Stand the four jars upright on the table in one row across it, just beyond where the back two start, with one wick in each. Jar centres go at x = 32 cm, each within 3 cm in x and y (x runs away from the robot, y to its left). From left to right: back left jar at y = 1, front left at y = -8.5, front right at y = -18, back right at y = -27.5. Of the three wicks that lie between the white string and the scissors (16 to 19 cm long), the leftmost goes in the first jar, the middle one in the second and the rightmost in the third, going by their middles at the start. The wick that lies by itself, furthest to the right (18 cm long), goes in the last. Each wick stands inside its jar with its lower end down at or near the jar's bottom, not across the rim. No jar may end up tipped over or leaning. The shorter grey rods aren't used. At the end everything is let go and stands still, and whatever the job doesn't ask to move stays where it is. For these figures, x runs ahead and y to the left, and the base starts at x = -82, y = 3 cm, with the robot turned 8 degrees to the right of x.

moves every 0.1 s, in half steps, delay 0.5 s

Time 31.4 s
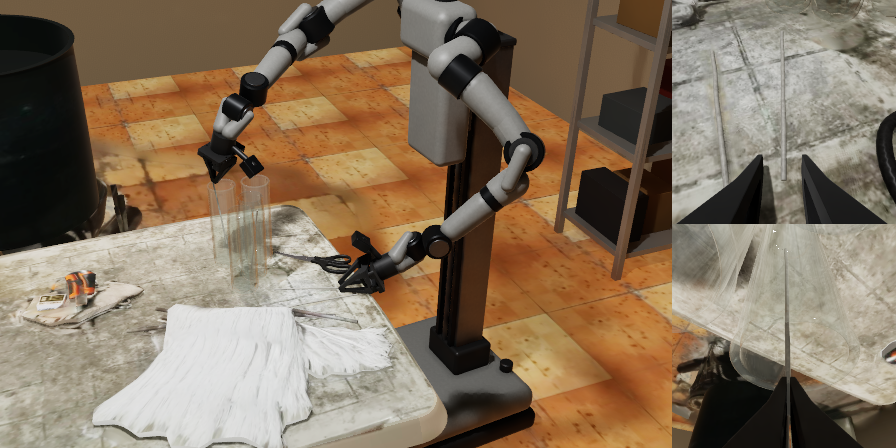C530 R426728693474595516448500415002e485653760 L500780659411546498498500600024e603697670

hold
hold
hold
hold
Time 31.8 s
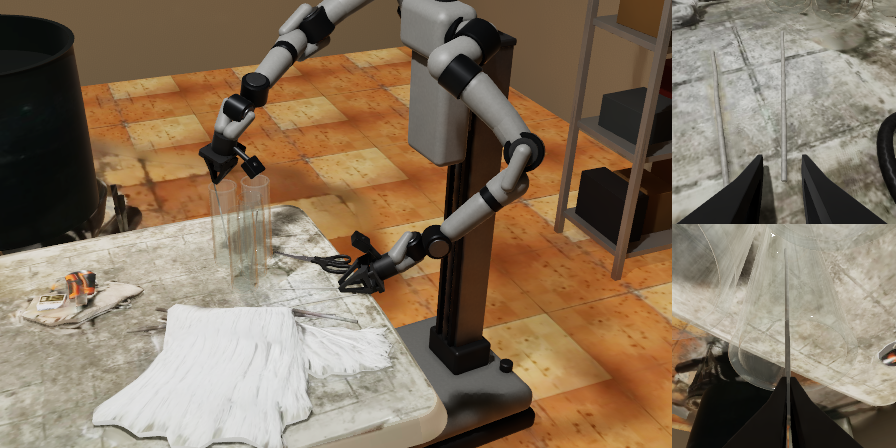C530 R427728692474595516449500414002e485653759 L500780659411546498498500600024e603697670

L498500499
L496502500
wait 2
L502500501499502497475
L501500503501502498475
L503500504501502498488
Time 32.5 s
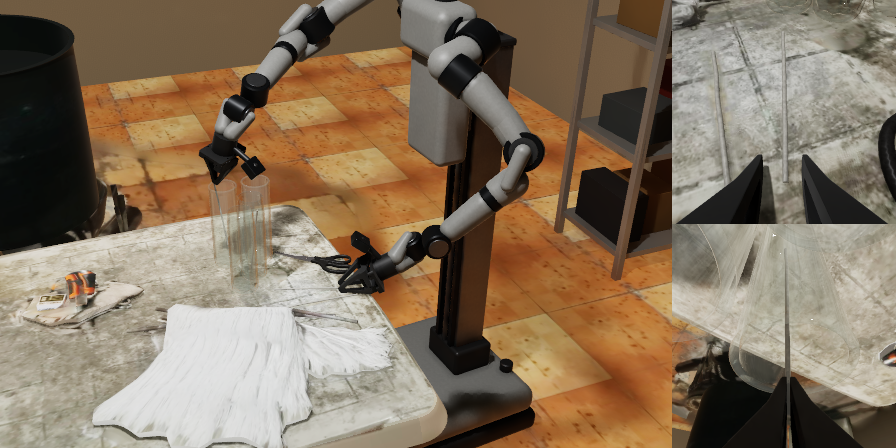C530 R427728692473595516449500414002e485653759 L499780659411546498498500600024e602697670

hold
hold
L500498504
L500498504
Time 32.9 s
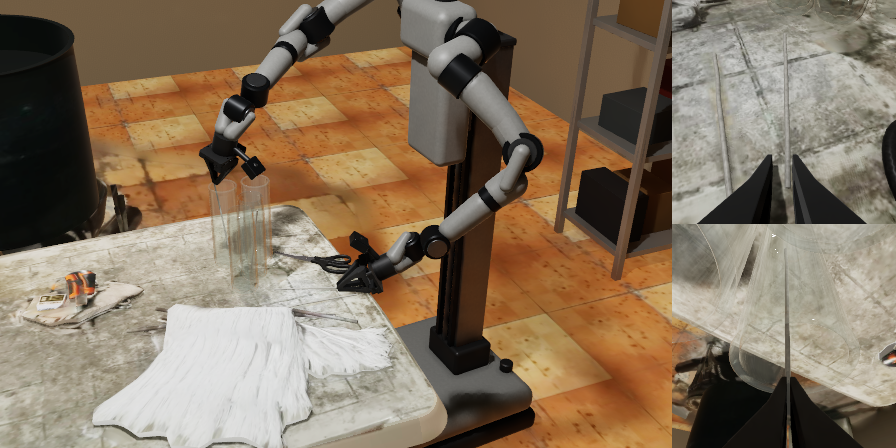C530 R427728692473595516449500414002e485653759 L499780659411546498498500600012e602698670

hold
hold
hold
hold
hold
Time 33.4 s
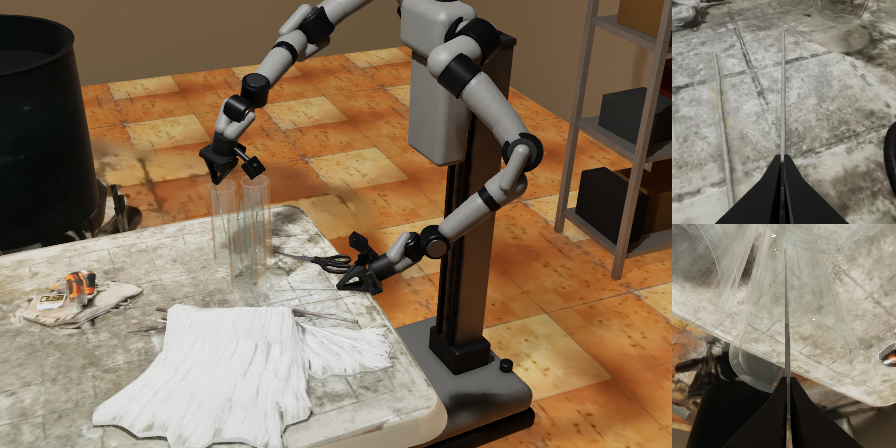C530 R427728692473595516449500414002e485653759 L499780659412547498498500600002e602698669

hold
R506510492
R514524485498498499499
R516534485
R505534494
R499520502500500500514
R501506498498500499508
R499498497498500499505
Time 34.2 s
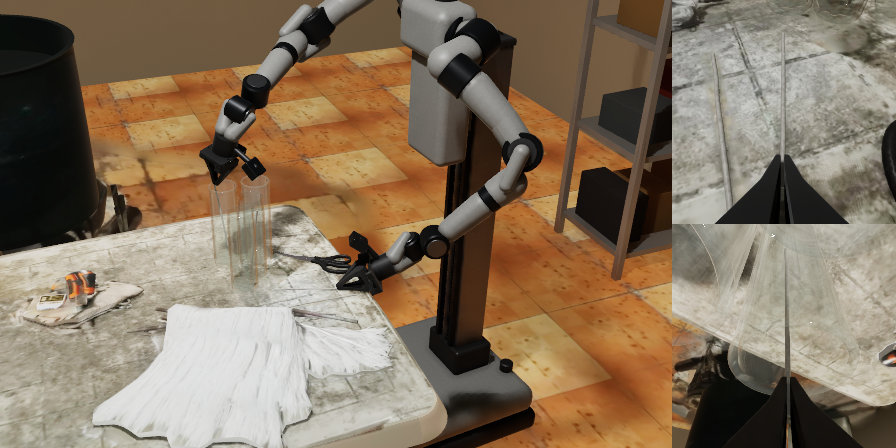C530 R427729691473595516449500414002e486654759 L499780659412547498498500600002e602698669

hold
R499496497
R502496496
R501496498
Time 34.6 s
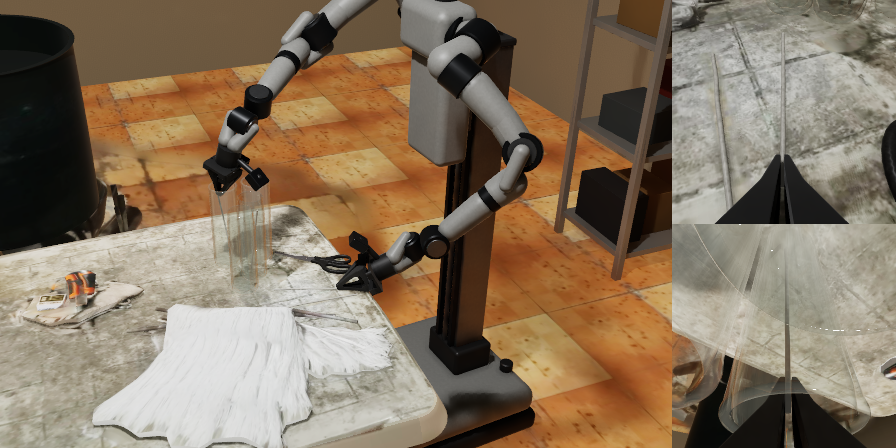C530 R429735691474595516449501414008e487656757 L499780659412547498498500600002e602698669

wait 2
R500476500
R500454500
R495432511494510499500
R488428530487522498500
R483456558478538494508
R482484576471550491508
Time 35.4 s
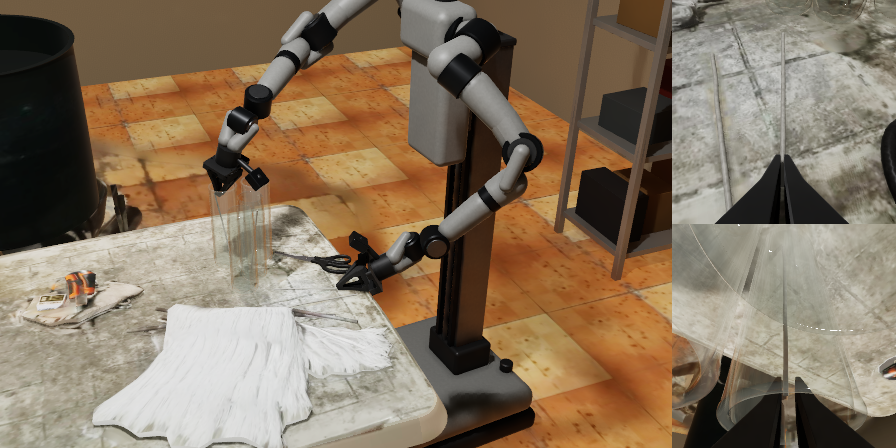C530 R429735690474595515450500413009e487656758 L499780659412547499498500600002e602698669

R480498584468554489518e481500597
R484504585466554488514e487508598
R483494583466552488520
R486494582466552488514
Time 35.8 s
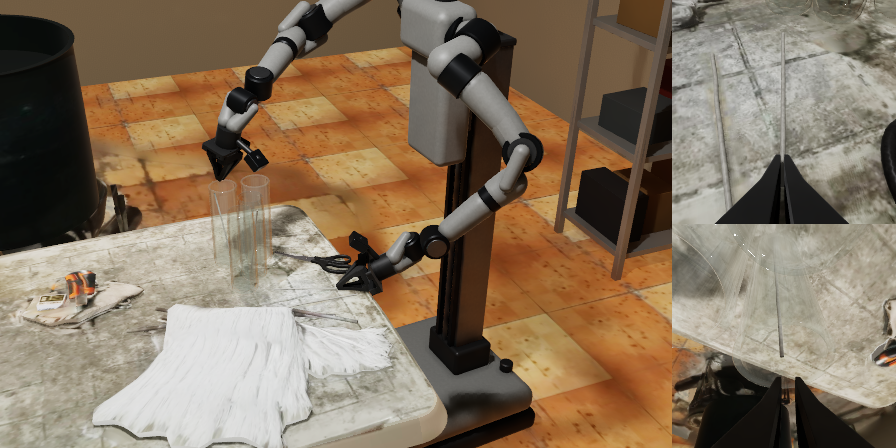C530 R430723690477597508442493419010e484652765 L499780659412547499498500600002e602698669

R489500588466554488521
R493504590464552487515
R493504594465552486522
R496506598467552486515
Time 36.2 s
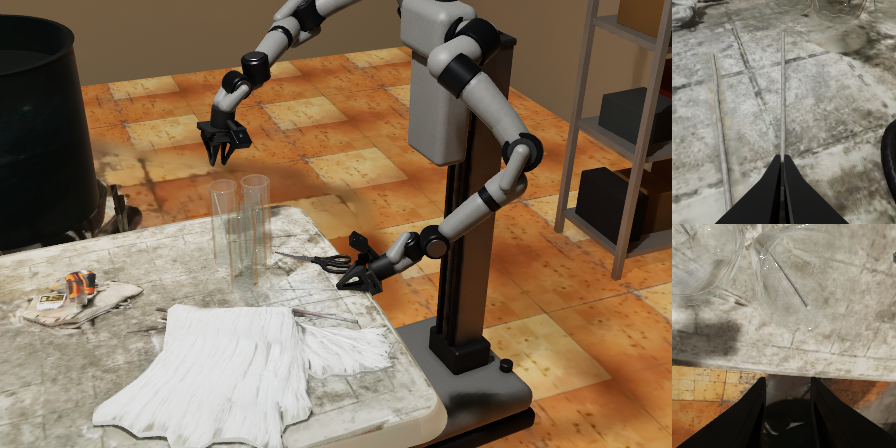C530 R427720704484598491417482448031e480653783 L499780659412547499498500600002e602698669

R500506598467550486522
R505510597465550486515
R506514598467548486516
R514518593470544488509
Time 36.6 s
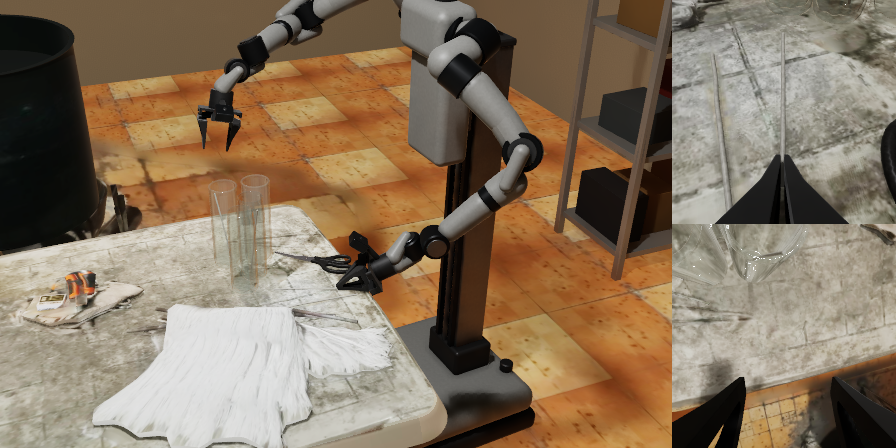C530 R424717718484594469403480487057e482660803 L499780659412547499498500600002e602698669

R517520568478530490505
R516520545485520490500
R516514518493508492500
R506502507
